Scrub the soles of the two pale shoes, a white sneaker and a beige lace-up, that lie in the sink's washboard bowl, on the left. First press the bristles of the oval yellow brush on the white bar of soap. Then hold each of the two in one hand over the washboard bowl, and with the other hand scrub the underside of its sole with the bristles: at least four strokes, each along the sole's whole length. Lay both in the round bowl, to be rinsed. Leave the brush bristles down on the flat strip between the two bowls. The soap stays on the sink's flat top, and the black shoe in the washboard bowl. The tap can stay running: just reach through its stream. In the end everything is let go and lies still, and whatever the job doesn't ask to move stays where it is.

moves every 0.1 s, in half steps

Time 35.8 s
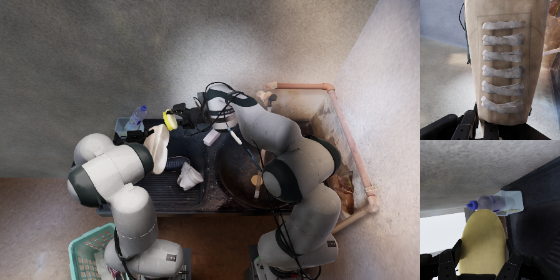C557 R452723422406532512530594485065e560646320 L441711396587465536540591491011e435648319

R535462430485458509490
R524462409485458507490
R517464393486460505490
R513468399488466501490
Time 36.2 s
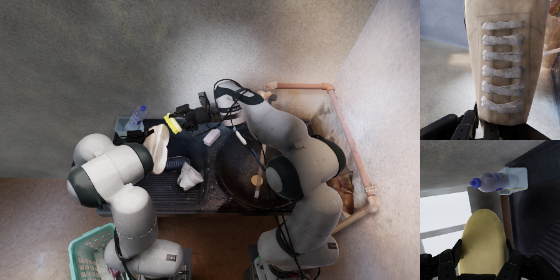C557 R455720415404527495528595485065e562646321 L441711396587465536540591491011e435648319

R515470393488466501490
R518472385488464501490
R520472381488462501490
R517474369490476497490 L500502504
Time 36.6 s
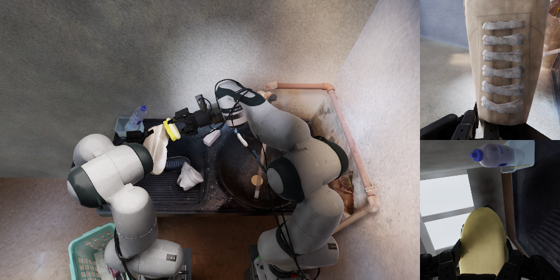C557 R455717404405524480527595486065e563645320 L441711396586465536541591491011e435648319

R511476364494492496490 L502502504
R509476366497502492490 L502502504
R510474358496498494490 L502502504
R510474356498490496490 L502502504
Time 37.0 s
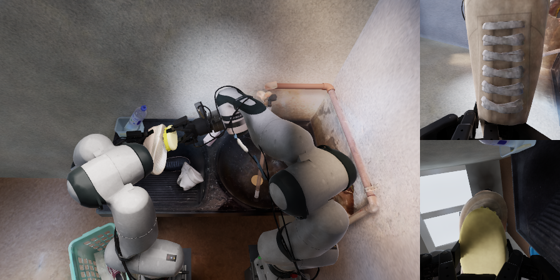C557 R455714388406525477529595485065e562641308 L441711395586465536541591491011e435648319

R511476366496486498490 L502502504
R513474375494486500490 L502502504
R512474379494490502490 L502502504
R510476384494492502490 L500502504
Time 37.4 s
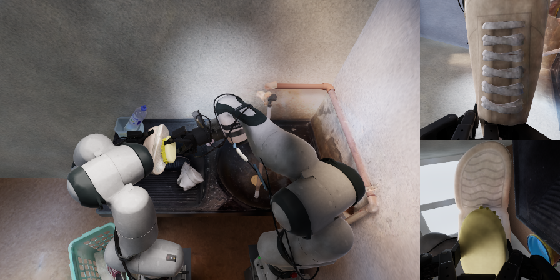C557 R455712373407524471529594485065e562638297 L441711396587465536540591491011e435648319

R508476380496492500490
R506476376496494500490
R506476380496494500490
R500480380500506496490
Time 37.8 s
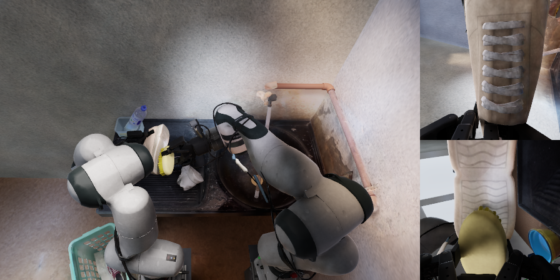C557 R454710360408523469528595485065e562637284 L441711396587466536540591491011e435648319

R494482379502516494490
R491486389503522492490
R485494391505520490490
R479500392505518490490
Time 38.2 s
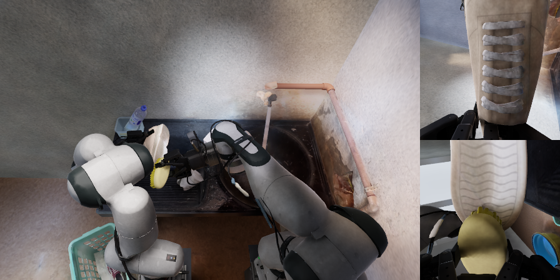C557 R451707347406523476527595484065e563638268 L441711396587466536540591491011e435648319

R482504409503514492490
R511504455505524490490
R542500503507534488490
R553502548511542489490
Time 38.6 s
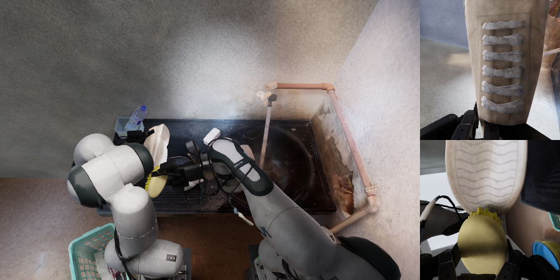C557 R450707340404527488529594484065e566643252 L441711396587466536540591491011e435648319

R550504568511544491490
R535510577511540491490
R522518584509536491490
R515518577507530492490
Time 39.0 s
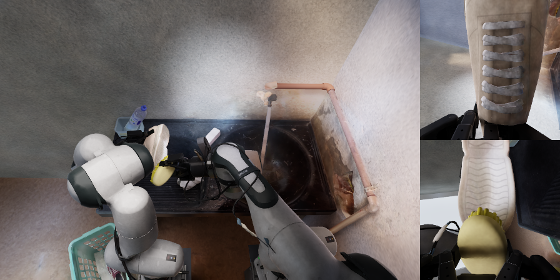C557 R455708352405531509529594484065e566646245 L441711396587466536540591491011e435648319

R506518585507530492490
R498516594509530493490
R491518602511532493490
R494518612506518494490 L502498496
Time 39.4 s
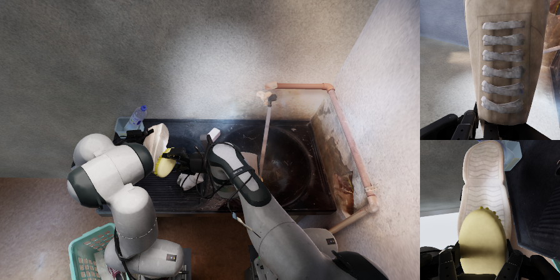C557 R456710361408532523529594483065e562646246 L441711397586466537540591491011e435648319

R502516620502506498490 L505498492
R504514617498496500490 L505498492
R498520616498492500490 L503498492
R489520607496486502490 L503498492
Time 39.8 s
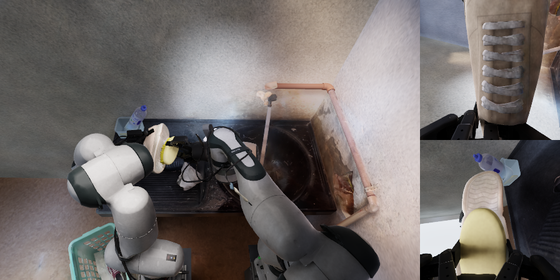C557 R457712377410533527530594483065e557641261 L441711397586466537540591491011e435648319

R485516599498486502490 L501500492
R485514601500490502490 L500500494
R487512603502496502490 L500502494
R489512598502500500490 L500502496
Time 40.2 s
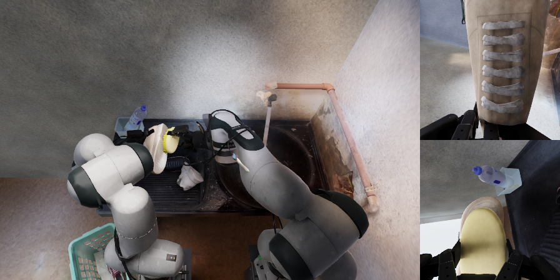C557 R457715391409532525529594483065e557638278 L441711396587465536540591491011e435648319

R491514600502504498490
R489514601504506496490
R489512598504506496490
R484512593502498498490
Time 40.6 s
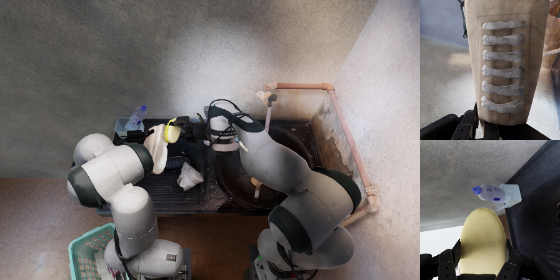C557 R457717405411533530529594482065e558638292 L441711396587465536540591490011e435648319

R480512583500492500490
R479510575500488500490
R481508567500488502490
R482506555500490502490
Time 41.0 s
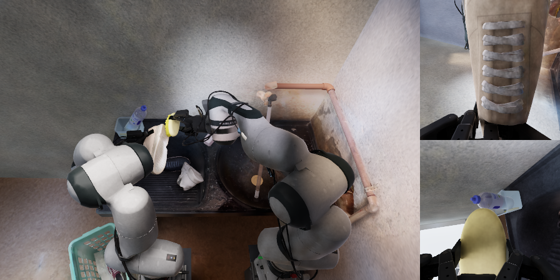C557 R456720414410533527529594483065e560640305 L441711396587465536540591490011e435648319

R483502545500488502490
R484500535498488502490
R484498529498486502490
R484496525496486502490
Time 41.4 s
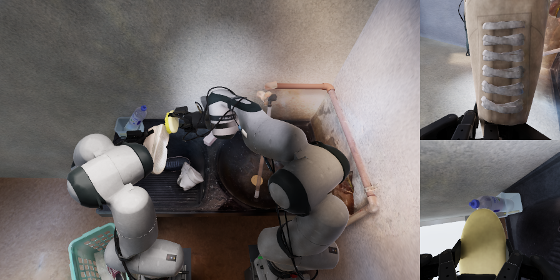C557 R454722419409533523530594484065e561643313 L441711396587465536540591490011e435648319

R484494523496486504490
R485492519496486504490
R487490513496488504490
R489488507496490504490
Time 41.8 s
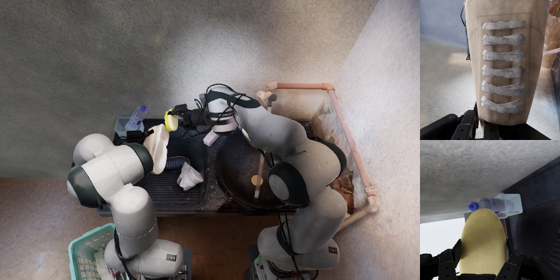C557 R453723422408533520531594484065e562644318 L441711396587465536540591490011e435648319

R490486501498492504490
R492486497498492504490
R492486495498492502490
R492484493498492502490
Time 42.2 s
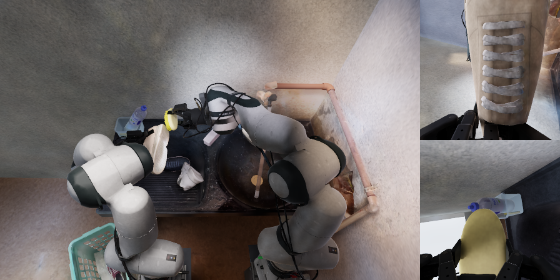C557 R453722423407533519530594484065e562645319 L441711396587465536540591490011e435648319

R494486496498494502490
R496490496
R498496496
hold
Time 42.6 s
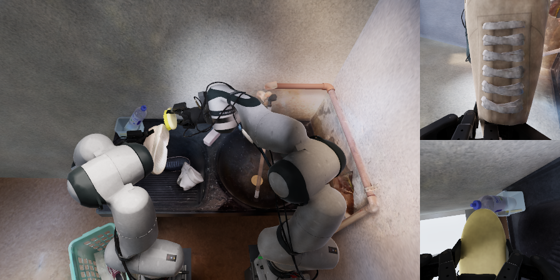C557 R452721422407533517530594484065e563645319 L441711396587465536540591491011e435648319

hold
hold
R510496497496488504490
R520492493494478506490
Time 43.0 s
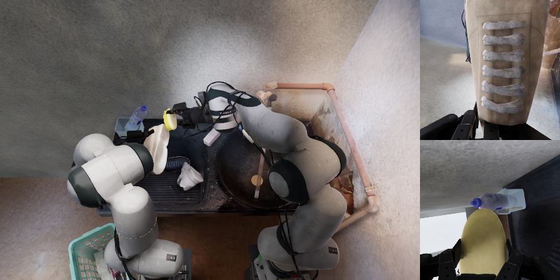C557 R452720421406532512530594484065e563645320 L441711396587465536540591491011e435648319

R528488472489470507490
R531486454489468509490
R525486434489470509490 L496502502
R518484417489472507490 L496502502
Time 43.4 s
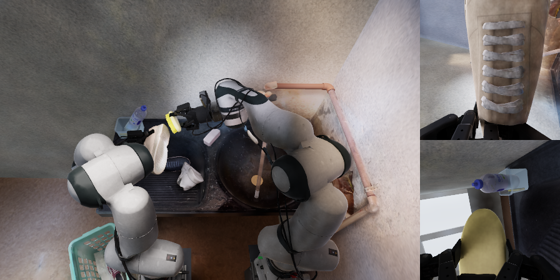C557 R456718415404528496528595484065e566646321 L442711396587465536540591491011e435648319

R511488423492478503490
R510490414494476504490
R512488407494474504490
R515486403492472503490
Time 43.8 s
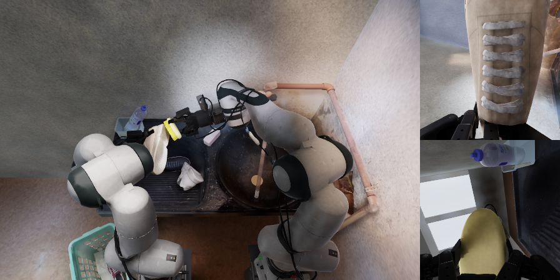C557 R456716402405522478526595483065e566645320 L441711396587465536540591491011e435648319

R513486397496488500490
R507488390502504496490
R505488394507514492490
R506486388506510494490
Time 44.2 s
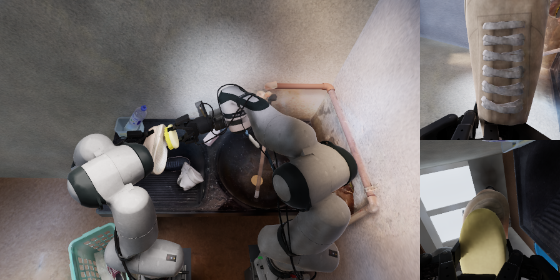C557 R456714392406520474525595480065e565643314 L441711396587465536540591491011e435648319

R510486384506502496490
R511488393506498498490
R511488400504498500490
R508488404
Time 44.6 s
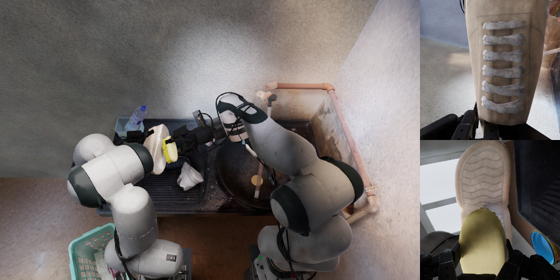C557 R457712375407522469528594482065e561639300 L441711396587466536540591491011e435648319

R508488410504502502490
R506488406506504502490
R504486404506504502490
R504486408506506502490
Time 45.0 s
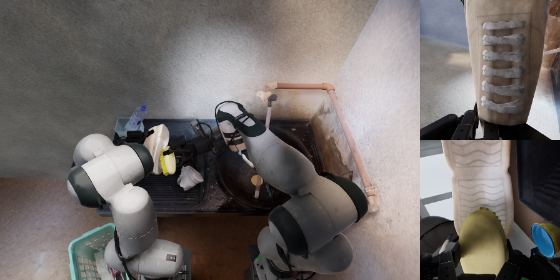C557 R456710359409520465528594481065e558638286 L441711396587466536540591491011e435648319

R496486408510518501490
R490488409512528499490
R490490415512532497490
R485498419514532495490
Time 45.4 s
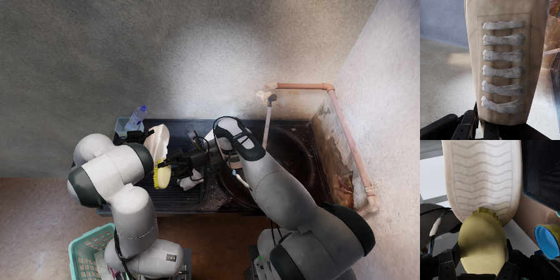C557 R452708345407520470526595481065e557640268 L441711396587466536540591491011e435648319

R481502423512528495490
R484506439512526495490
R513506487513536493490
R544504533517548491490
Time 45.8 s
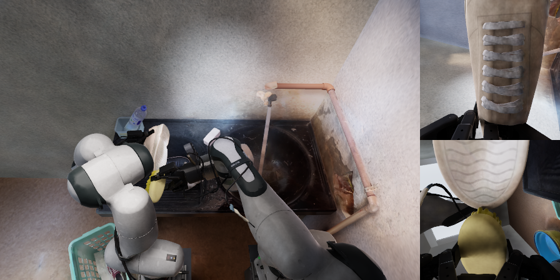C557 R449707335405523479527595482065e559645249 L441711396587466536540591491011e435648319

R555504576517554493490
R554506594518556493490
R541510605516552495490
R529516610514548495490
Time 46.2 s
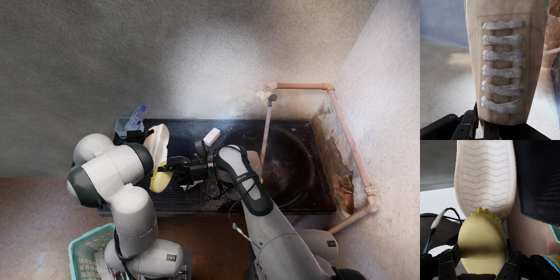C557 R454707346404527501526595483065e559650240 L441711396587465536540591491011e435648319

R523518602512540495490
R517518609512540495490
R510516617514542495490
R506518623516542495490
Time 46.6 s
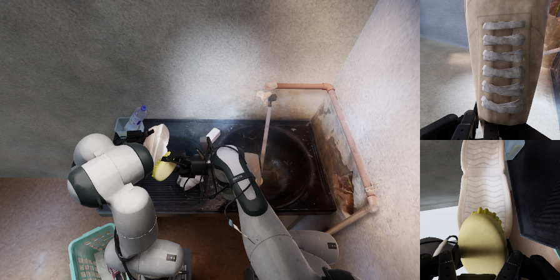C557 R455709357406529518526595482065e555651241 L441711396587466536540591491011e435648319

R506518625512528495490
R513518633508514497490 L502498494
R519516634504508500490e473442634 L507496490
R515520637502502500490 L507494490
